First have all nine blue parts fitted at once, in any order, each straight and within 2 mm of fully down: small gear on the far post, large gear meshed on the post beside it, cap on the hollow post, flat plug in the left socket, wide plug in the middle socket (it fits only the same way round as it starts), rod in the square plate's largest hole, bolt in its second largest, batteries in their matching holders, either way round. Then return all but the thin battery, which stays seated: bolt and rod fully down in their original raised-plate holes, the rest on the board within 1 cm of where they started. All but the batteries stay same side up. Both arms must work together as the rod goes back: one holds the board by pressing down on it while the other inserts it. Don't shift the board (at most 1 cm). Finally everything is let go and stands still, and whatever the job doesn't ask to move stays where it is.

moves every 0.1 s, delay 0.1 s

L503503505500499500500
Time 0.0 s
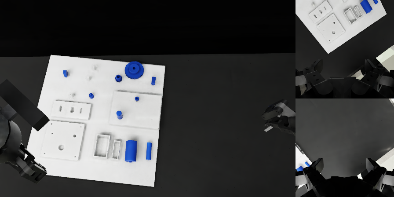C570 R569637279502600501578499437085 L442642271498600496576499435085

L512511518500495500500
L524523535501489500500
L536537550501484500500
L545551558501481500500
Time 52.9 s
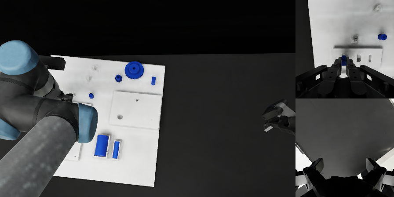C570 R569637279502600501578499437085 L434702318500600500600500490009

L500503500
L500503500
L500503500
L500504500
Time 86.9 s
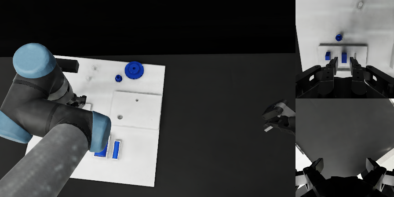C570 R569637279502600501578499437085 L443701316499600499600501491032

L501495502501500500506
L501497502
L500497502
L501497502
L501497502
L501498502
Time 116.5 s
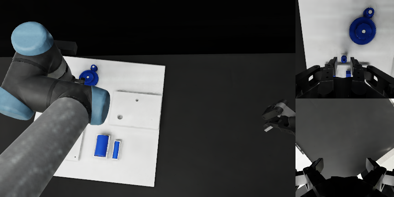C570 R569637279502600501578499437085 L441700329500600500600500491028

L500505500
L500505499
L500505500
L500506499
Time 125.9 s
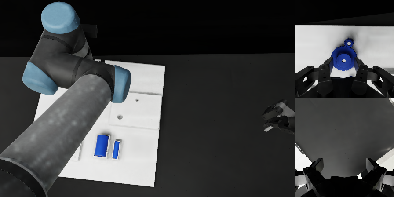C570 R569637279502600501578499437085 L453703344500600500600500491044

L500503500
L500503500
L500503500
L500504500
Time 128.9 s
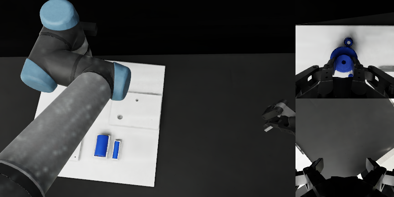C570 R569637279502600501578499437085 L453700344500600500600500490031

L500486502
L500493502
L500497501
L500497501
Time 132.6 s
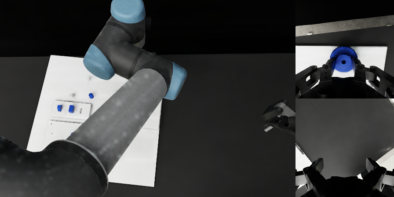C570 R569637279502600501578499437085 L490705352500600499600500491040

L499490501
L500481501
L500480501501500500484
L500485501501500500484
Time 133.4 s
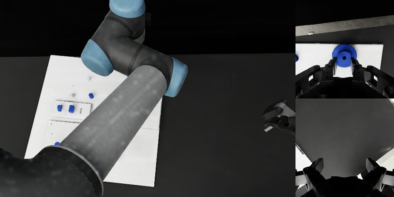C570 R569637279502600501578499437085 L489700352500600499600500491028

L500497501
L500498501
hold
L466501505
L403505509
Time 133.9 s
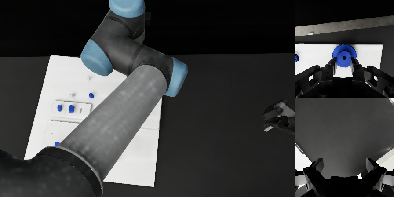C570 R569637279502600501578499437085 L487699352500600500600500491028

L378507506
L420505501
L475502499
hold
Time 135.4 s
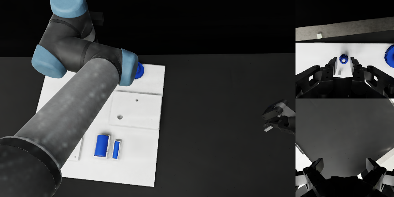C570 R569637279502600501578499437085 L457702354500600501600500491028

L500506499
L499507499
L500506499
L500507498
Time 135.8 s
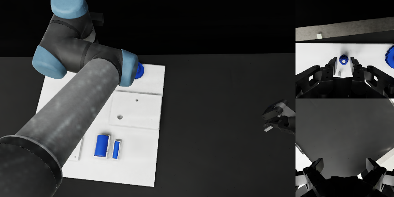C570 R569637279502600501578499437085 L457703354500600501600500491028

L500506498
L500506499
L500504499
L500504499
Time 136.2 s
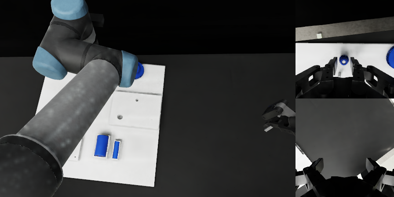C570 R569637279502600501578499437085 L457704353500600500600500491028

L500502499499500500472
L500502499499500500472
L500501499500500500473
L500501500500500500486
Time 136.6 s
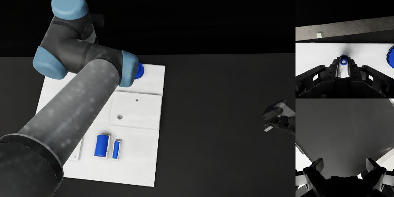C570 R569637279502600501578499437085 L457704353500600500600500491014

L500501500500500500486
L500501499499500500486
hold
hold
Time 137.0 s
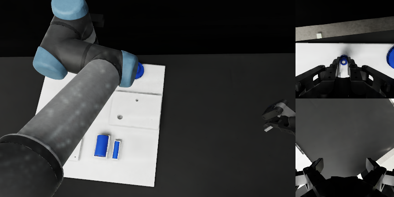C570 R569637279502600501578499437085 L457704353500600500600500491014

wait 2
L500499501
L500498501
L499496501
L499494501
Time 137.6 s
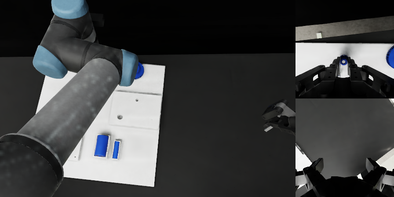C570 R569637279502600501578499437085 L457704353500600499600500491014

L500492501
L500491502
L500490502
L500490502
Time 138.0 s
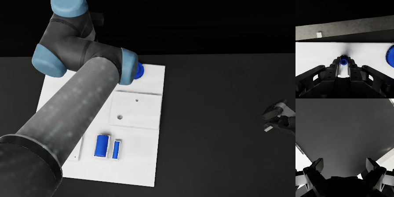C570 R569637279502600501578499437085 L457703353500600499600500491014

L501489501
L501489502
L500486502
L500484502
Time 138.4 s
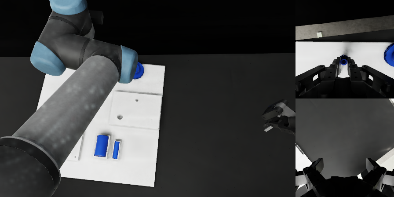C570 R569637279502600501578499437085 L457701353500600499600500491014

L500486501
L501491502
L501495502
L501495502
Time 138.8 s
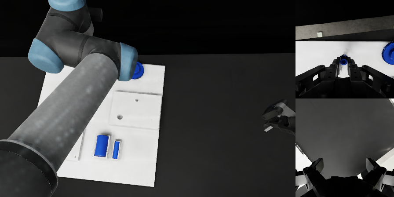C570 R569637279502600501578499437085 L457698353500600499600500491014

L501496501
L501496501
L500497501
L500498501
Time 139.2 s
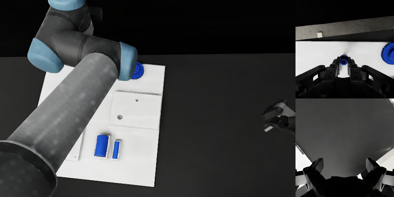C570 R569637279502600501578499437085 L457697353500600499600500491014

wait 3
L522506492
L562517473
L576521463
L549514474
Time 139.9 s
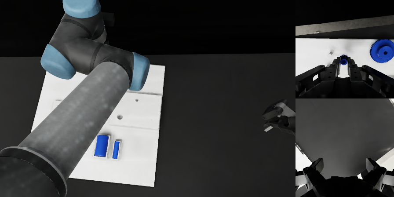C570 R569637279502600501578499437085 L474701346500600500600500491014

L514504491
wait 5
L500502500
L500503500
L500504500
L500504500
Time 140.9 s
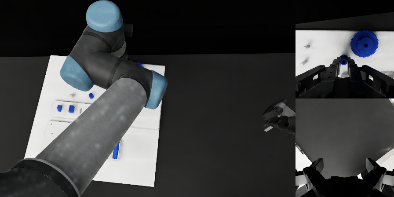C570 R569637279502600501578499437085 L477702344500600500600500491014

L500505499
L499505499
L499506499
L500505500
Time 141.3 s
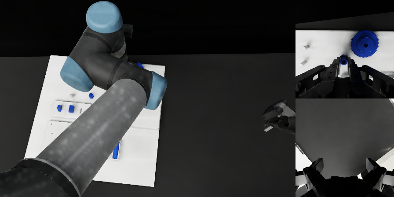C570 R569637279502600501578499437085 L477703344500600500600500491014

L500505500
L500504500
L500503500
L500503499
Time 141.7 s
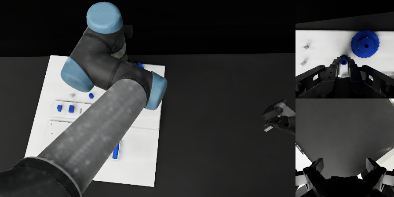C570 R569637279502600501578499437085 L477704344500600500600500491014

hold
hold
L500500500501500501514
L500500500501500501514
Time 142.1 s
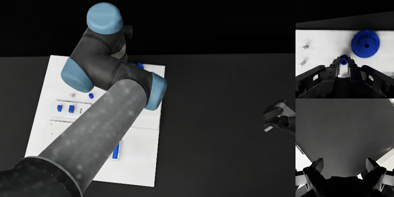C570 R569637279502600501578499437085 L477704344500600500600500491014

L500500500500500500514
L500499500500500500507
L500490500
L499480500
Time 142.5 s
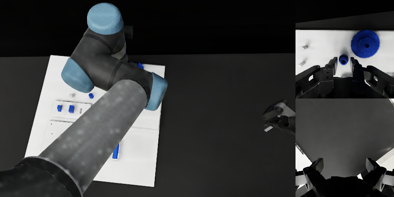C570 R569637279502600501578499437085 L477704344500600500600500491028

L500479500500500500494
L501484501500500499494
L501492501500500499494
L500494501
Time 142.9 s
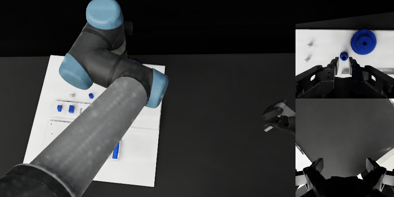C570 R569637279502600501578499437085 L477699344500600499600500491022

L500496501
L500496501
L500497501
hold
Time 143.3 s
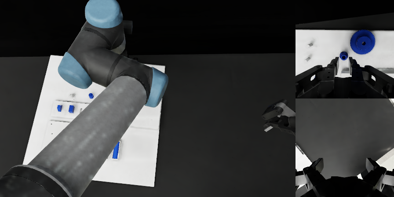C570 R569637279502600501578499437085 L477698344500600500600500491022

L485499496
L449500481
L409502459
L388504440
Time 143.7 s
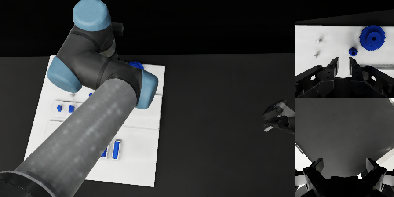C570 R569637279502600501578499437085 L462698337500600500600500491022

L398505435
L430505449
L468503475
L492502493
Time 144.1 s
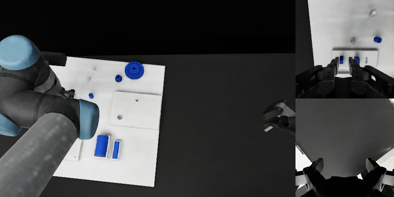C570 R569637279502600501578499437085 L434699319500600500600500491022

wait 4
L500503500
L501505500
L501506500
L501506499
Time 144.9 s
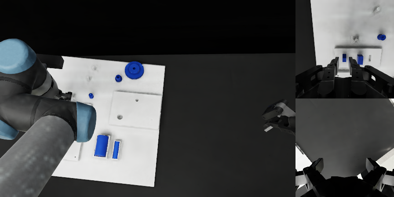C570 R569637279502600501578499437085 L434700319500600500600500491022

L500506499
L500507499
L501507500
L501505499
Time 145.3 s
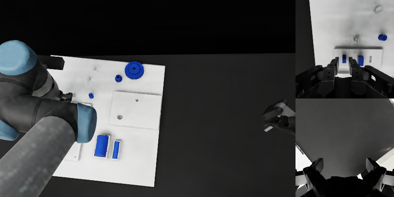C570 R569637279502600501578499437085 L434702319500600500600500491022

L501504499
L500504499
L500505500
L500505499
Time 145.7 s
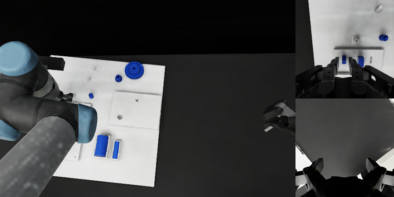C570 R569637279502600501578499437085 L434703319500600500600500491022

L500505499
L500505499
L500505499
L500505499
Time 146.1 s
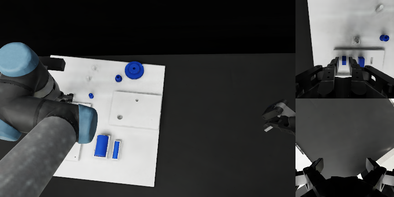C570 R569637279502600501578499437085 L434704319500600500600500491022

L500505499
L500505499
L500503499
L500502499
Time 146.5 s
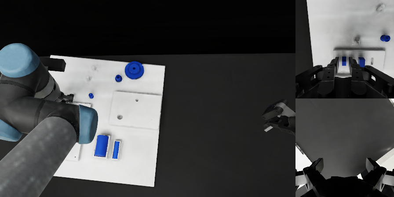C570 R569637279502600501578499437085 L434704319500600500600500491022

L500501499500500500478
L501501499500500500478
L501500499500500500479
L500500500499500500492
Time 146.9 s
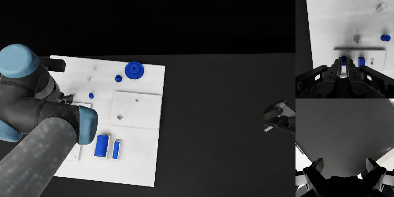C570 R569637279502600501578499437085 L434705319500600500600500491008

L500500500499500500492
L500500500500500500492
hold
hold
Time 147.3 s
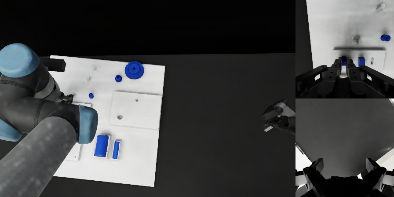C570 R569637279502600501578499437085 L434705319500600500600500491008

hold
L500499501
L500497502
L500495502
L500493501
